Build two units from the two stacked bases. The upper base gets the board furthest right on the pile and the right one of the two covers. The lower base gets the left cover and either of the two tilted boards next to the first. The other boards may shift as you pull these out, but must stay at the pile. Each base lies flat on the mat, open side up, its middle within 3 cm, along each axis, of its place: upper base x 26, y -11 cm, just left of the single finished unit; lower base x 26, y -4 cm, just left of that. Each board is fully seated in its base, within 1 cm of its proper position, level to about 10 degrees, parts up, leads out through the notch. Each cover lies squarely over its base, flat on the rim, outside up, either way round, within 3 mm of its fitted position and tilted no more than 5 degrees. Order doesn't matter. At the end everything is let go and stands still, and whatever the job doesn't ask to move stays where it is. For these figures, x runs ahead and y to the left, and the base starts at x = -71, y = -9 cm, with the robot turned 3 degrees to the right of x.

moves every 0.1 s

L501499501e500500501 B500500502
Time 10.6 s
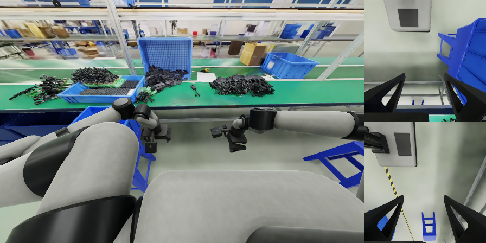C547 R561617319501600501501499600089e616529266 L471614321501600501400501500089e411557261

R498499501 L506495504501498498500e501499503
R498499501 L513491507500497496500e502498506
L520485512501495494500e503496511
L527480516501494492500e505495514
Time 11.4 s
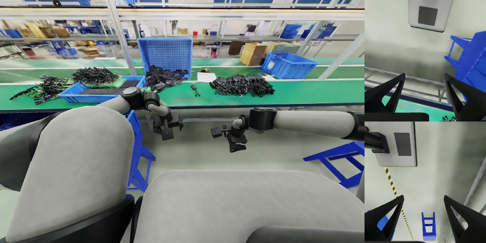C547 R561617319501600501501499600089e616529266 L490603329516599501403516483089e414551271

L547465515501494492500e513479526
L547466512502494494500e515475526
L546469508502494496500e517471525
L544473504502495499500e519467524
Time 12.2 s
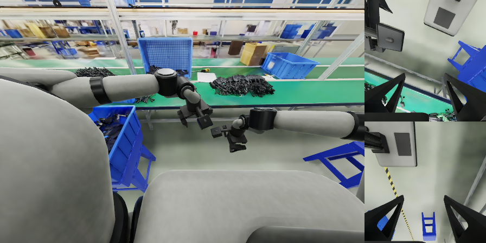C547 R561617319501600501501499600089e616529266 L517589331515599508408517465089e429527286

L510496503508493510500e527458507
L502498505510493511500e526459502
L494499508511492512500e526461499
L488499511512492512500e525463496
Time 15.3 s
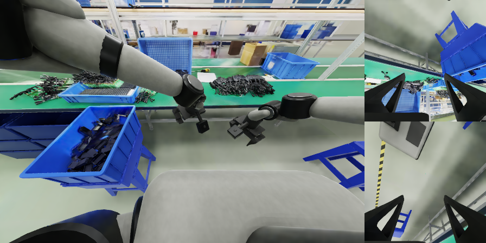C547 R572604321499600500450499587089e616514251 L504588340476589538416500446089e448498283

R523482505500483498500
R522482506501483499500
R521482505501483499500
R522482505501483498500
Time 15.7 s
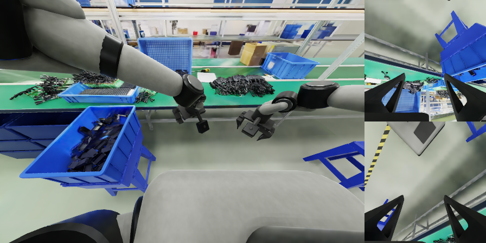C547 R579598322499600500430499571089e616511248 L504588340476589538416500446089e448498283

R522482505501483498500
R522482505500482499500
R521483504500484499500
R519485504501486498500
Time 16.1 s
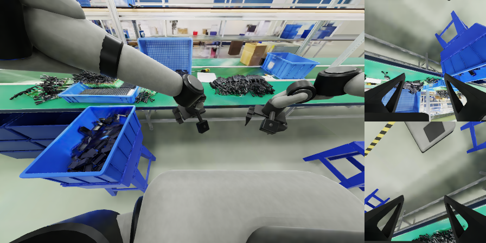C547 R587591323499600500415500552089e616510248 L504588340476589538416500446089e448498283

R513489503500488499500
R511491504501491499500
R505496503501496499500
R502499501
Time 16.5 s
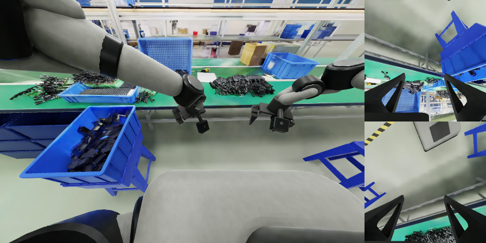C547 R590588324500600500410501543089e616509249 L504588340476589538416500446089e448498283

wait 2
B505500502
B510500503
B515500504
B518500505
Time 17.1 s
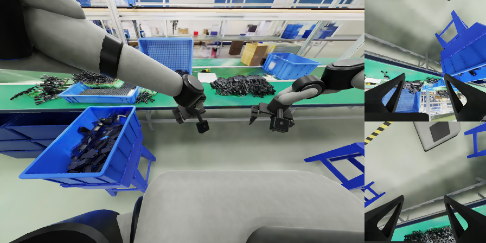C546 R588588325501600500410501543089e614509250 L502588341476589538416500446089e446498284

B519500505
B519499505
B519499505
B518499505
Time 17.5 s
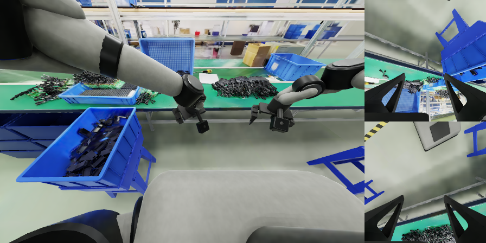C546 R590589326501600500409501542089e616510250 L504589341475589538416500445089e449498284

B518499504
B518499504
B519499505
B519499505
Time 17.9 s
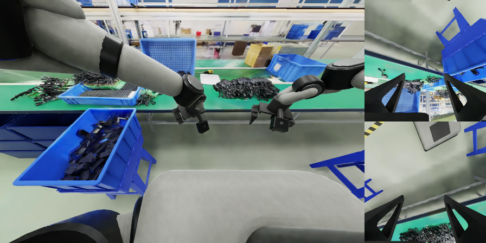C546 R589588330501600500409501540089e616509255 L502588343475589537417500444089e448498285

B519499505
B519499505
B519499505
B519499505
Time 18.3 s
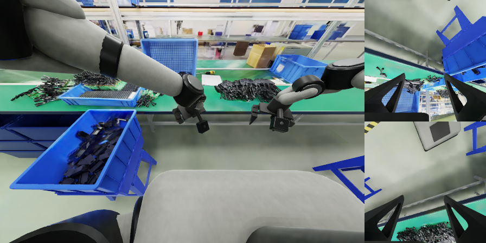C546 R590588325501600500410501543089e615509249 L504588341476589538416500446089e447498284

B519499505
B519499504
B519499504
B519499505
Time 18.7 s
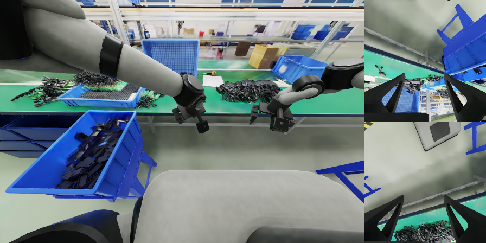C546 R589586327501600500409501542089e615508252 L503587343476589538416500445089e447496285

B519499505
B519499505
B518500505
B518500505
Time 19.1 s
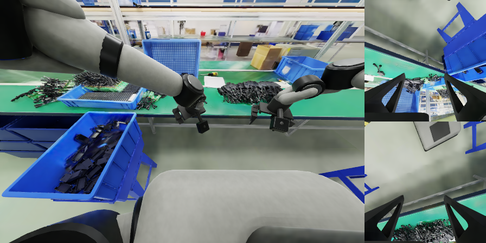C546 R589588327501600500410501543089e614509252 L503588343476589538416500446089e447497286

B518500505
B519500505
B519500504
B519500505
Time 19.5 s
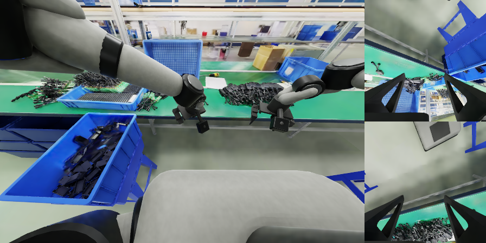C546 R590587326501600500409501542089e616508250 L504587341475589538416500445089e448497284

B519500505
B519500505
B519501505
B519501504
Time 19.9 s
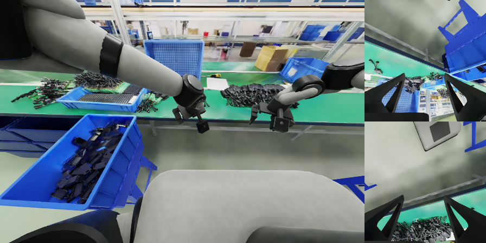C546 R592584325501600500410501543089e617505250 L506584341476589538416500446089e450494284

B519501504
B519500505
B519500505
B519500505
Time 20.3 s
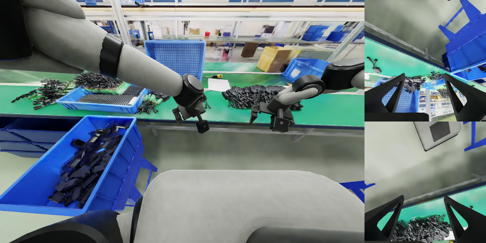C546 R590587327501600500409501542089e617508251 L504587341475589538417500445089e449497284

B519501505
B519501505
B519501505
B519501505
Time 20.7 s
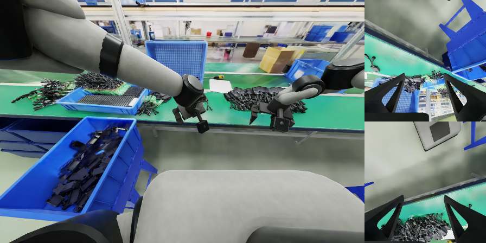C546 R590587327501600500410501543089e615508251 L504587343476589538416500446089e448497286

B519500504
B519500504
B519500505
B519501505
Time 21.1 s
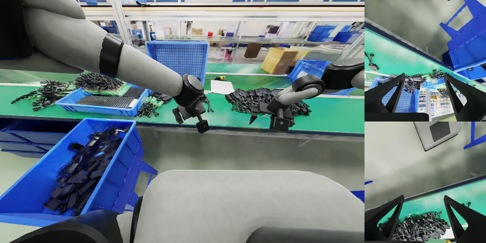C546 R589587326501600500410501543089e615508250 L503587342476589538416500446089e447497285

B519501505
B519501505
B519500505
B519500505
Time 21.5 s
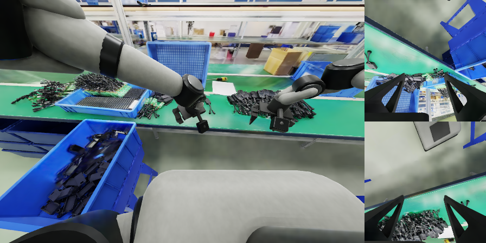C546 R589586328501600500410501543089e614507253 L503586344476589538416500446089e447496287

B519500505
B518501505
B518501505
B518501504
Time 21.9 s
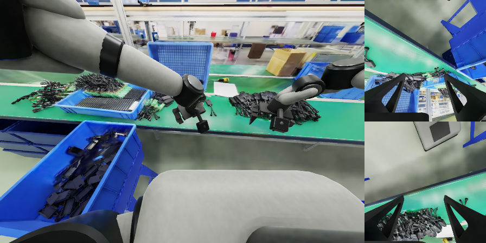C546 R591587326501600500410501543089e616508250 L505587342476589538416500446089e449497285

B519500504
B519500505
B519500505
B519501505
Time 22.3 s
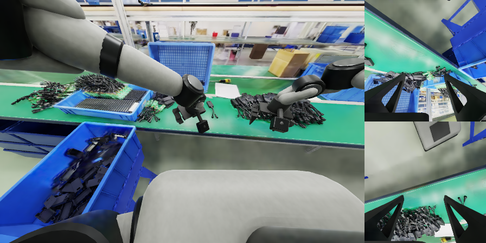C546 R589585330501600500409501542089e615507255 L503586345475589538417500445089e447495287

B519501505
B519501505
B519500505
B519500504
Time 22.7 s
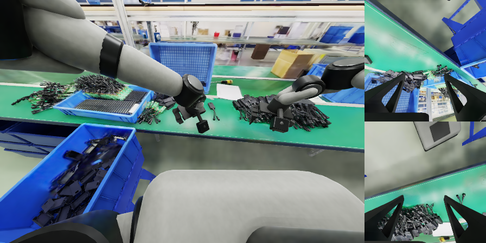C545 R589588327501600500409501542089e615509252 L503588342475589538417500445089e448497284

B519500504
B519501505
B519501505
B519501505
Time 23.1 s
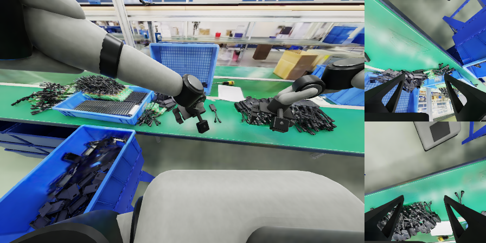C547 R587587325501600500409501542089e613508250 L501587341475589538416500445089e445497283

B519500505
B519500505
B519500505
B519501505
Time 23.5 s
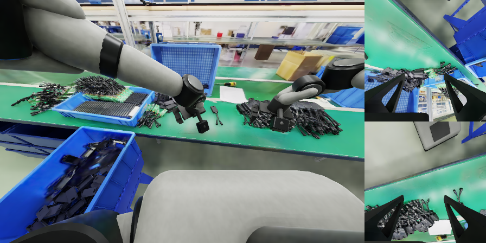C546 R587585325501600500410501543089e612506249 L501585341476589538416500446089e444495284

B519501505
B519501505
B519500505
B519500504
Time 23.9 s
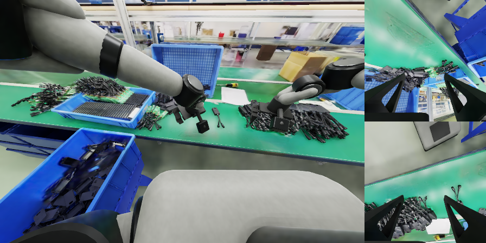C546 R593588327501600500409501542089e620509252 L507588342475589538417500445089e452498284

B519500504
B519500505
B519501505
B519501505
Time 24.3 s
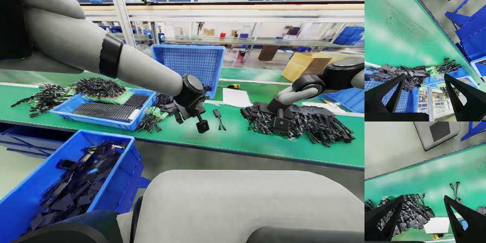C545 R589586327501600500410501544089e614507251 L504586344476589538415500447089e447496288

B519501505
B519500505
B519500505
B519500504
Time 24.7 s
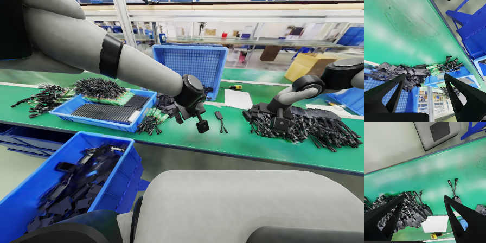C546 R590591324501600500410501543089e615512249 L504591340476589538416500446089e448501283

B519501505
B519501505
B519501505
B519500505
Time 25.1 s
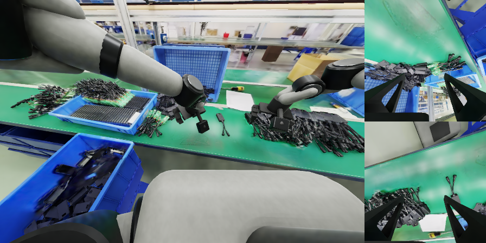C547 R593586326501600500410501543089e619507250 L507586342476589538416500446089e451496285

B519500504
B519500505
B519500505
B519501505
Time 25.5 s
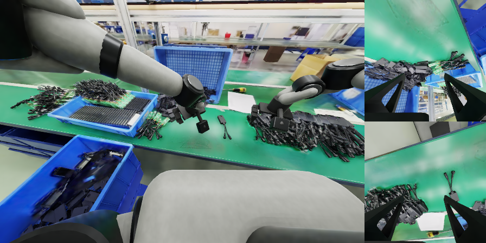C546 R588589325501600500410501543089e614510250 L502589341476589538416500446089e446499284

B519501505
B519501505
B519500505
B519500504
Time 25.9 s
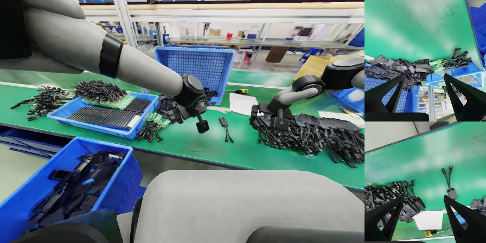C546 R587589326501600500409501541089e613510251 L500589341475589537417500445089e445499283

B519500504
B519500504
B519501505
B519501505
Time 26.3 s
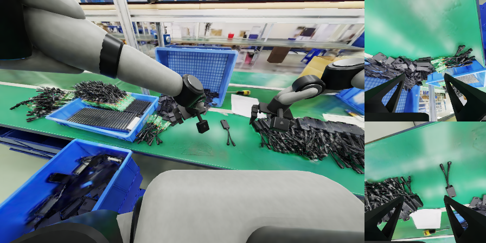C546 R589587327501600500409501542089e616508251 L503587342475589538416500445089e448497284

B519501505
B519500505
B519500505
B519500505
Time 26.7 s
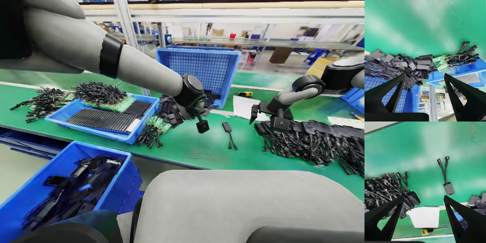C546 R588587324501600500409501542089e614509248 L502588339475589538416500445089e446497281

B519500505
B519501505
B519501505
B514501503
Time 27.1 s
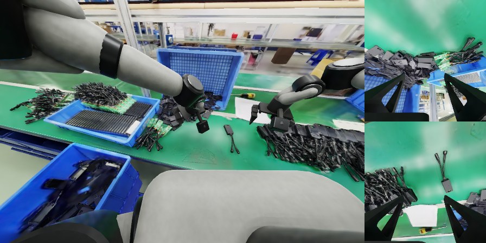C546 R593589327501600500409501542089e619510251 L506589342475589538417500445089e451499284

B509501502
hold
hold
hold
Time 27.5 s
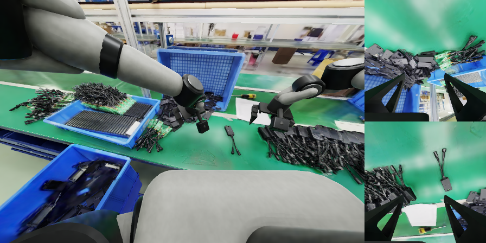C546 R586583327501600500410501543089e611505251 L500584343476589538416500446089e444494286

hold
L497504504498500499500
L495508507497500499500
L493511509496499498500
L497507505497500498500
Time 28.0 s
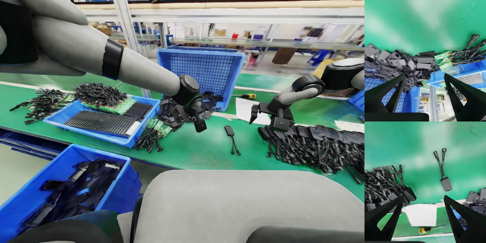C546 R586583327501600500410501543089e611505251 L498587345476591535416499446089e443495287

L497507505497500498500
L496507508496500498500
L493510510495499497500
L493510509495499497500
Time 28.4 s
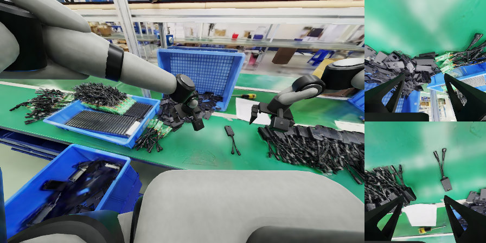C546 R586583327501600500410501543089e611505251 L496590348478593530416497446089e442498289

L494510508496499497500
L495509507496499498500
L496508506496500498500
L496507506497500498500
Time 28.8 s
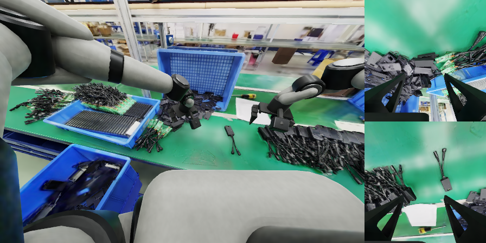C546 R586583327501600500410501543089e611505251 L494594350479594525416496446089e441501290

L496507505497500498500
L497506506497500498500
L497505506497500498500
L498505505497500498500
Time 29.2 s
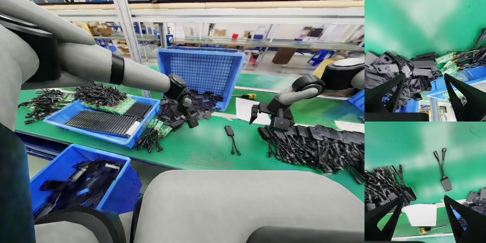C546 R586583327501600500410501543089e611505251 L492596353480596522416495446089e441503291

L499505503498500498500
L499504503498499498500
L499503503
L498503504498500498500
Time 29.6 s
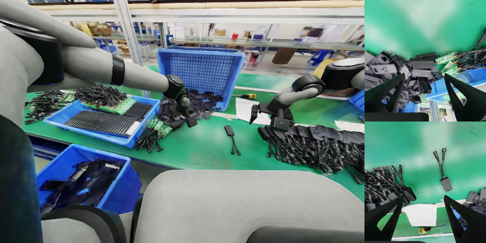C546 R586583327501600500410501543089e611505251 L491598354481596520416495445089e440504292

L500502502
L500502503
L500502503
L499503503498500498500
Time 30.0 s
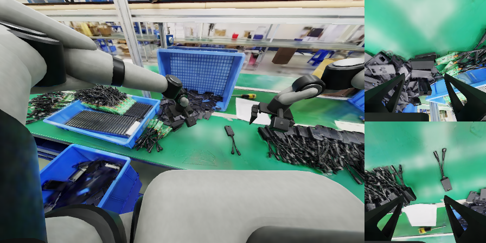C546 R586583327501600500410501543089e611505251 L490599355482597518416495445089e440505293

L499503503
L498503504
L499504503498500499500
L500503503
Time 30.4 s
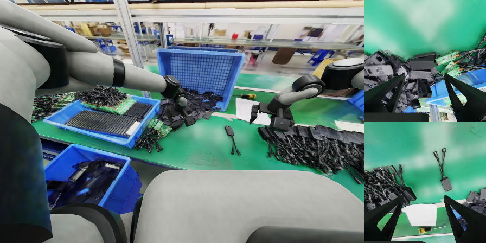C546 R586583327501600500410501543089e611505251 L489600356483597516417494445089e440506293

L500503503498500499500
L501502501
hold
L502500499
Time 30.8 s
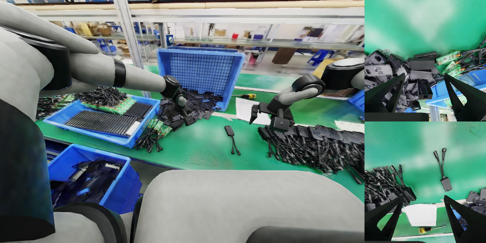C546 R586583327501600500410501543089e611505251 L489601357483597515417494445089e440507294

L502500499
hold
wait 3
L499504501
L499508501
